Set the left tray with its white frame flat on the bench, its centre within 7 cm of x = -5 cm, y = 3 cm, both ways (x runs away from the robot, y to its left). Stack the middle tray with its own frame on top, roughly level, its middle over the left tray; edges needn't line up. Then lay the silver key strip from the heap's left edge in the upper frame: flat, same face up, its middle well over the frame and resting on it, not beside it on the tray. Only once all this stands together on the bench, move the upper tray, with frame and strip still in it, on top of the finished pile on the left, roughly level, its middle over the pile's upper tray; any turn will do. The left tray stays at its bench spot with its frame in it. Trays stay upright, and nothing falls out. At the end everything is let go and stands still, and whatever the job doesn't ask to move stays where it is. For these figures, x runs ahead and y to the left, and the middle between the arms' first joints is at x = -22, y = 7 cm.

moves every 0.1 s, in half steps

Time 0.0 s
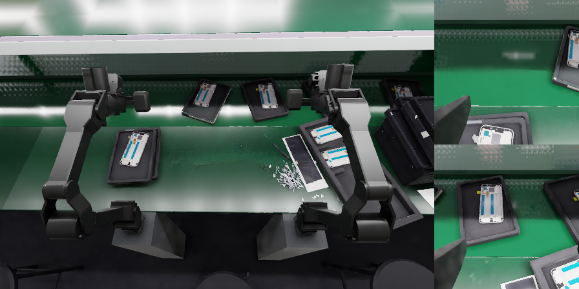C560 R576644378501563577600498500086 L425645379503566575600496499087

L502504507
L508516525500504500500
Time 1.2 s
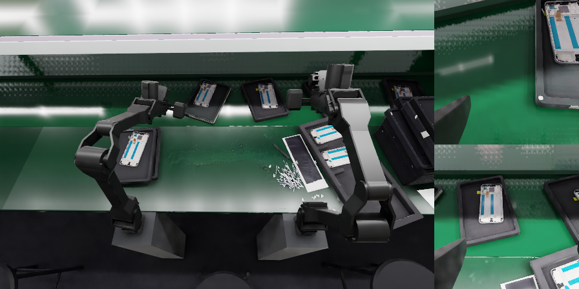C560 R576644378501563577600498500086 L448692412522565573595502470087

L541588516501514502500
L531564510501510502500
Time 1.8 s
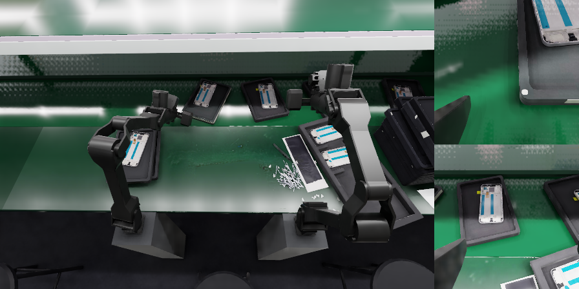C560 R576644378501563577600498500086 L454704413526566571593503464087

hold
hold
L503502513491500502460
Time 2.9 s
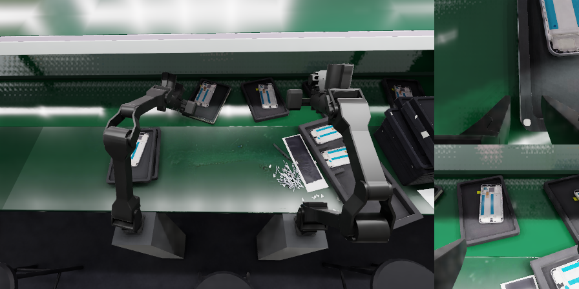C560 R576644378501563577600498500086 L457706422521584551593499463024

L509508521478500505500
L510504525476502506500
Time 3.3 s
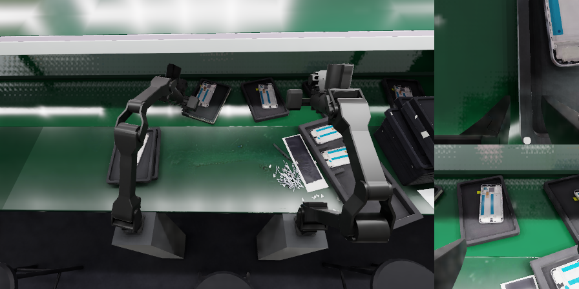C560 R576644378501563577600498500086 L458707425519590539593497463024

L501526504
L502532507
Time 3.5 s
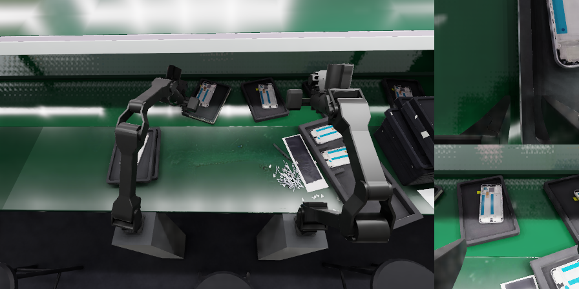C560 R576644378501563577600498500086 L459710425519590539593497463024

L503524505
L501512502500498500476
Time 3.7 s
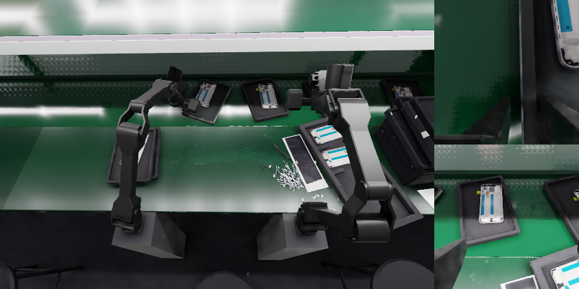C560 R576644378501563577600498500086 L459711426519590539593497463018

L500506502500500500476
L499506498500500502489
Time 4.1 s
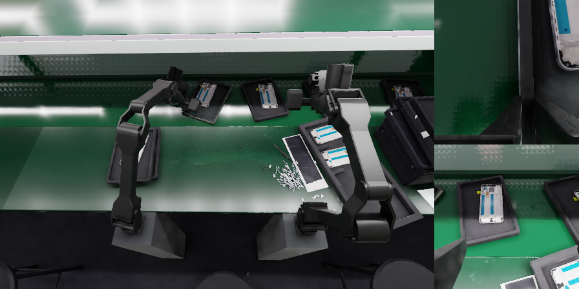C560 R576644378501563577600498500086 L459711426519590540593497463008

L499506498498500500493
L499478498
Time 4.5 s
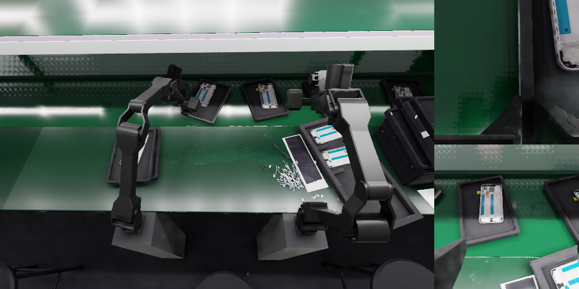C560 R576644378501563577600498500086 L458707424518591538593497463008

L513406448
L511438462
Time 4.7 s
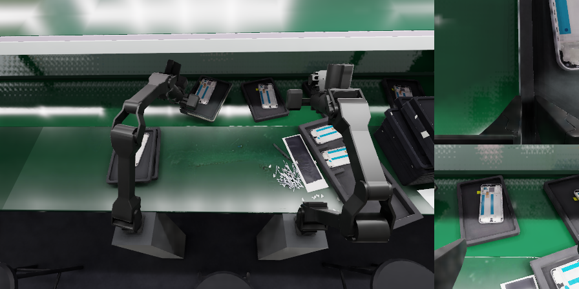C560 R576644378501563577600498500086 L460698420518590539593497462008

L505478487
hold
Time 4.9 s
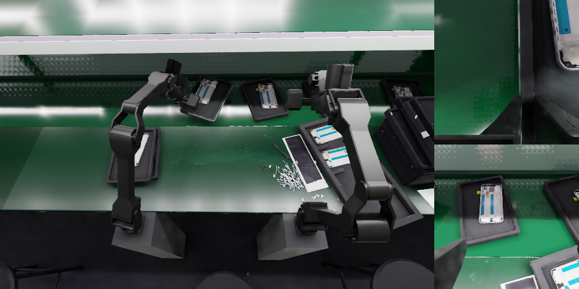C560 R576644378501563577600498500086 L460697419518590539593497462008

hold
L501494502
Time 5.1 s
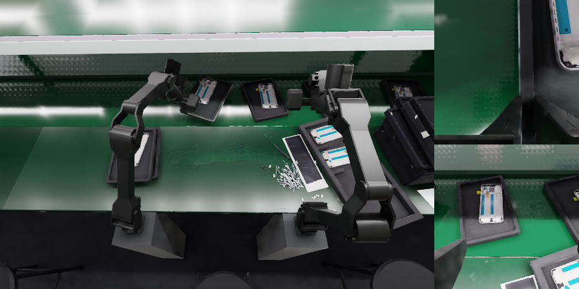C560 R576644378501563577600498500086 L460697419518590539593498463008

L502494500
L502496500
hold
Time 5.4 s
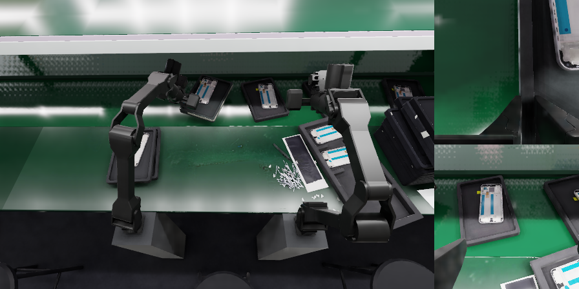C560 R576644378501563577600498500086 L460697419518590539593498463008

hold
L505498495
L519496480
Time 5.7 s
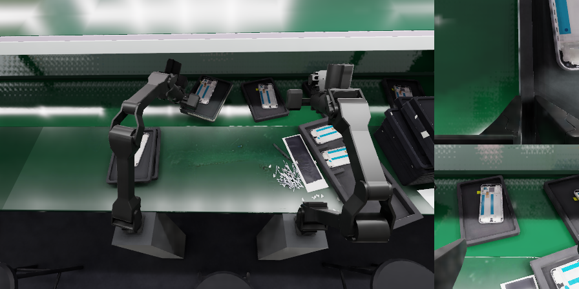C560 R576644378501563577600498500086 L461697418518590539593498463008

L539494458498500500493
L557492436496502499493
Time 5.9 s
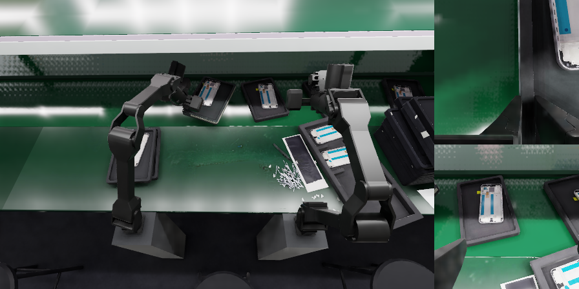C560 R576644378501563577600498500086 L465696413518590539593497463008

L566492413
L571492396498504501493
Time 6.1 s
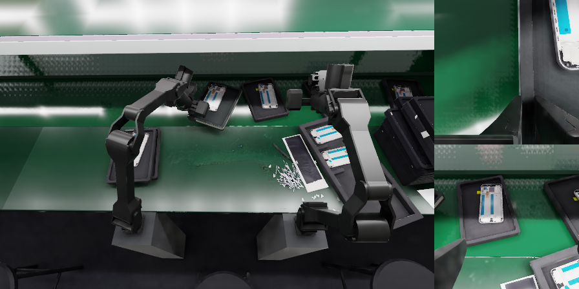C560 R576644378501563577600498500086 L472695404519591537592497461008

L569496379
L562500365498504501493
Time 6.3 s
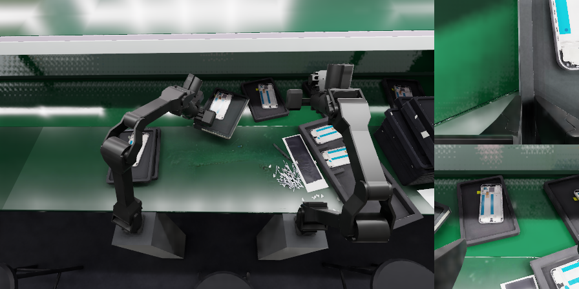C560 R576644378501563577600498500086 L479694391518591537592498460008

L550506354
L537512350498504500493
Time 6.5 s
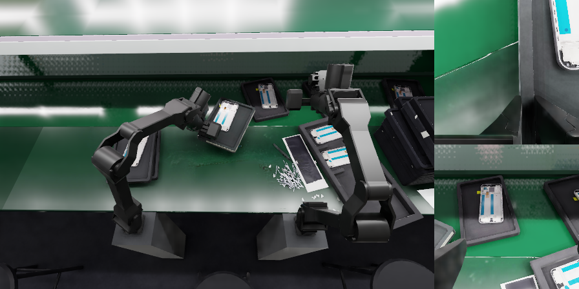C560 R576644378501563577600498500086 L484694376519591536591498459008

L520518350
L507522355500504500493
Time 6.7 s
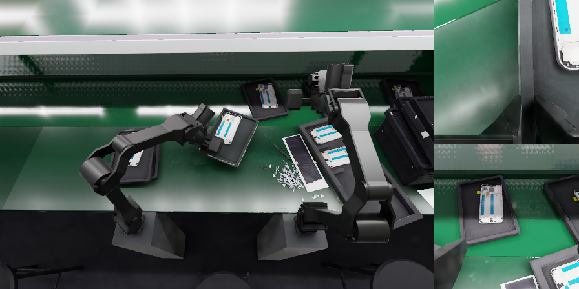C560 R576644378501563577600498500086 L485696361519591536591498458008

L493528367
L482530380500504498493
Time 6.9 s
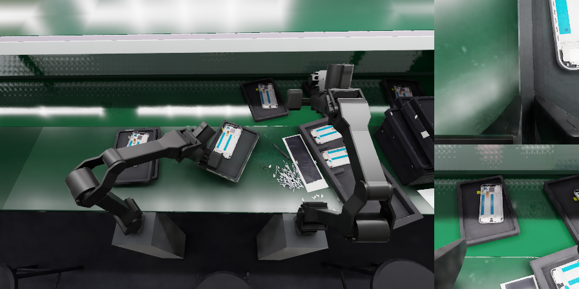C560 R576644378501563577600498500086 L484698348519591536590498457008

L474532397
L473532415502504499493
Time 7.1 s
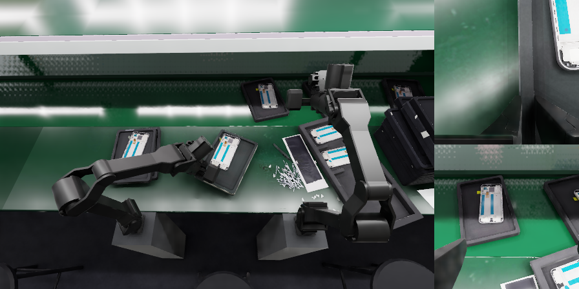C560 R576644378501563577600498500086 L481701338520591536590498456008

L475528434
L478522454
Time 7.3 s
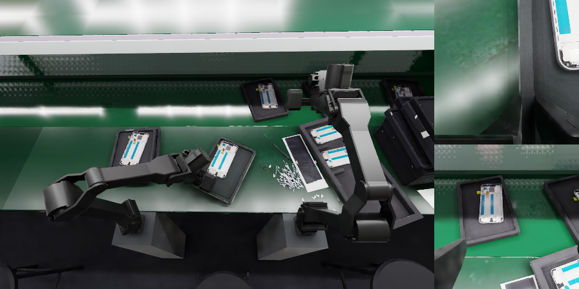C560 R576644378501563577600498500086 L479704332521591537589498455008

L486512474
L494504490
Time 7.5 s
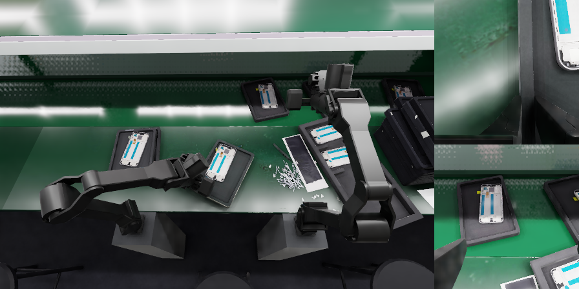C560 R576644378501563577600498500086 L478705330521591537589498455008

hold
hold
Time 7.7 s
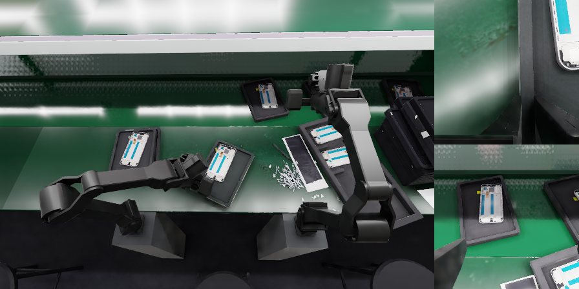C560 R576644378501563577600498500086 L478705330521591537589498455008

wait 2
L500512500
L500524500
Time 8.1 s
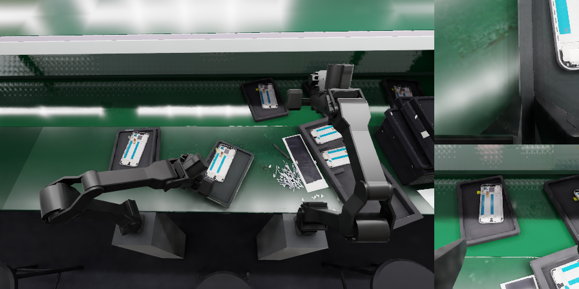C560 R576644378501563577600498500086 L478706330521590537589498455008

L500524500
L500510500500500500515
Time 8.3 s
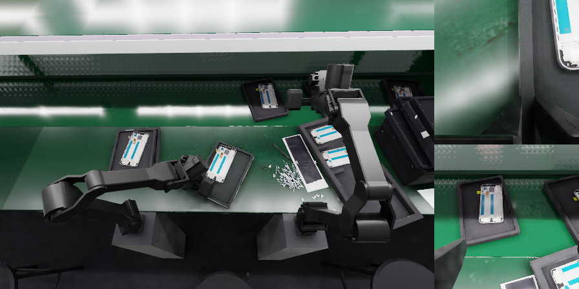C560 R576644378501563577600498500086 L478707330521590537589498455009

L498504500500500500515
L498502500500500500515
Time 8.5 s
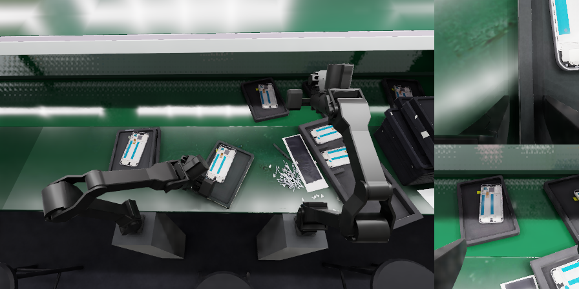C560 R576644378501563577600498500086 L478708330521590537589497455024

hold
hold
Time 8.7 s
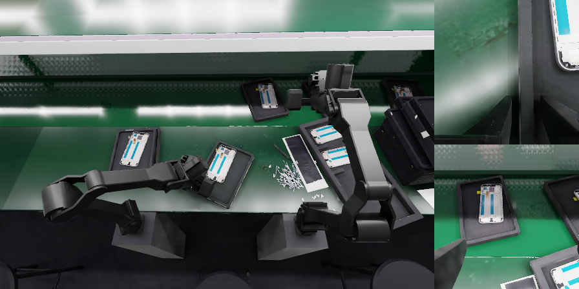C560 R576644378501563577600498500086 L478708330522590537589497455023

L499502498
L499502498
L498484500
L498464500
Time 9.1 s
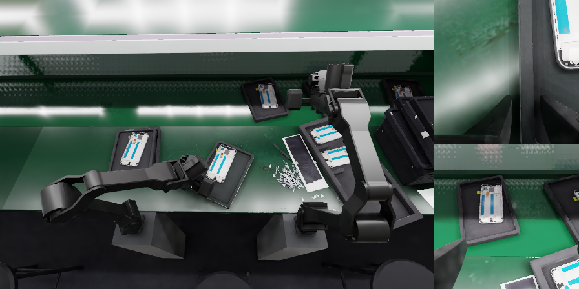C560 R576644378501563577600498500086 L478706330521590537589498455023

L486442505491490496500
L473432510482478489500
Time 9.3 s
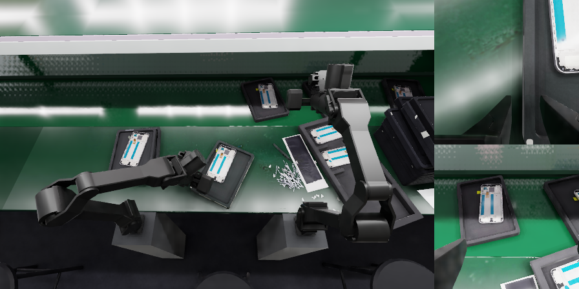C560 R576644378501563577600498500086 L476700331521591535591495459023

L457428516477472486510
L449428516477472486510
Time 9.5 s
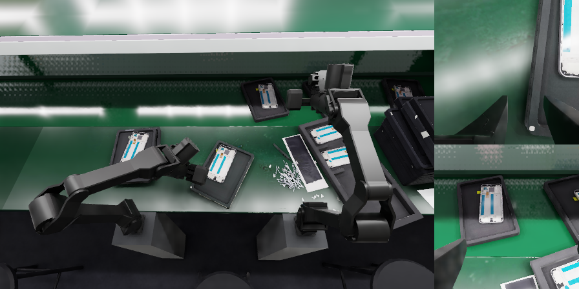C560 R576644378501563577600498500086 L471692333522593530595487470032

L444426519477472486500
L444426517477474486500
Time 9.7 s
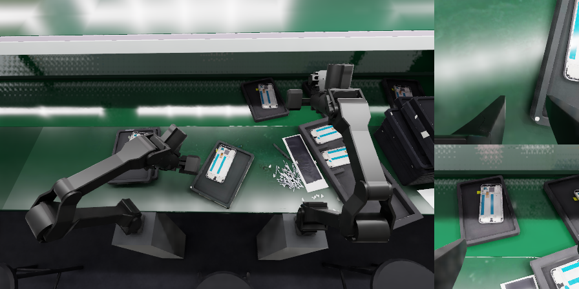C560 R576644378501563577600498500086 L465685335524594524596481481032

L466456512488484491500
L491486504497494497500
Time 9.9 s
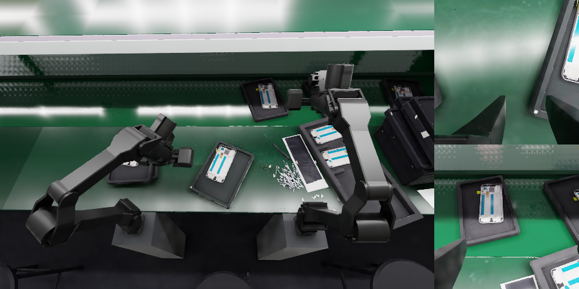C560 R576644378501563577600498500086 L463681336526594522596477486032

hold
hold
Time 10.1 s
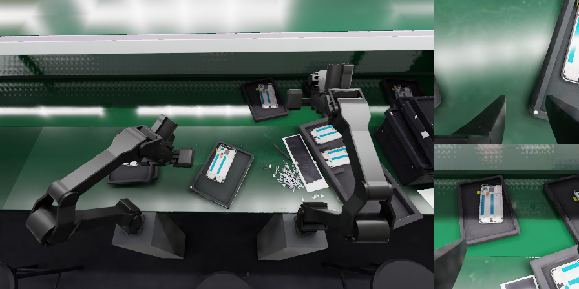C560 R576644378501563577600498500086 L463681336525594522596477487032

hold
hold
R500506508
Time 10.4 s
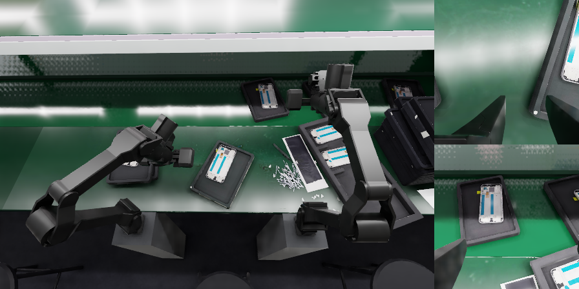C560 R576644379501563577600498500086 L463681336525594522596477486032

R501522529499496498500
R504546559499494496500
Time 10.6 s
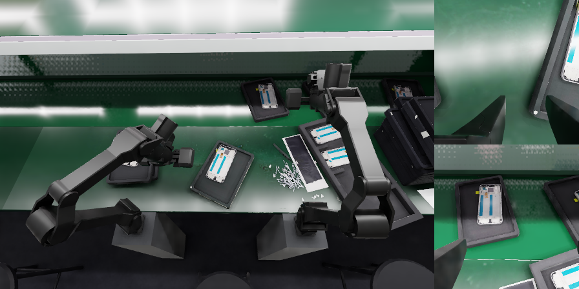C560 R576647382501564577600496501086 L463681336525594522596477487032

R505572581498490493500
R508594595498488493500
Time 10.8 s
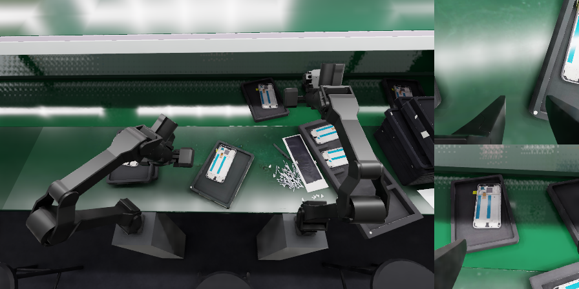C560 R577655391500564576600494505086 L463681336525594522596477487032

R511612597498486493500
R513626592498486493500
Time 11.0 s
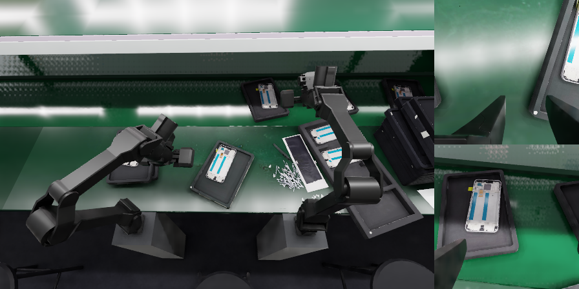C560 R578667401498565576599492510086 L463681336525594522596477487032

R514636579498486493500
R515638563498486493500
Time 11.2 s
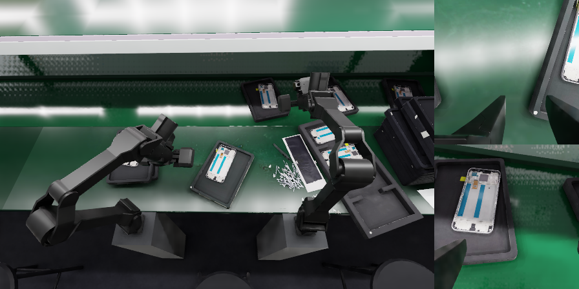C560 R580682408496566575598490514086 L463681336525594522596477487032

R513628546499486494500
R511610531499488494500
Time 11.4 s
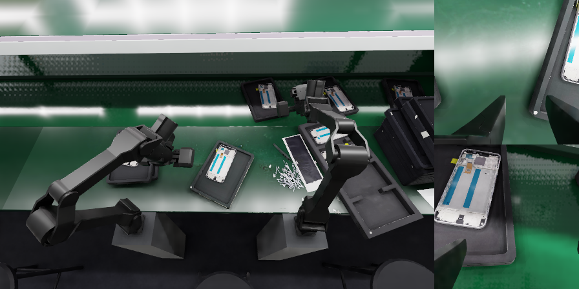C560 R581694412494567574597488519086 L463681336525594522596477487032

R508584518499492496500
R504550507
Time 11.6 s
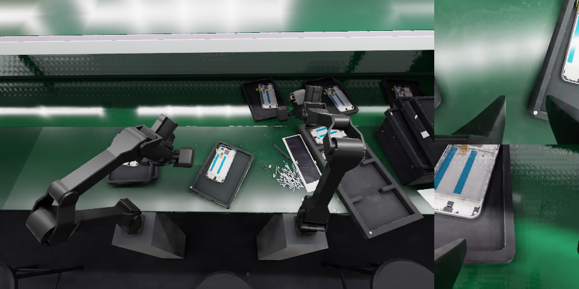C560 R582702413493567574597487521086 L463681336525594522596477487032

R501518504
hold
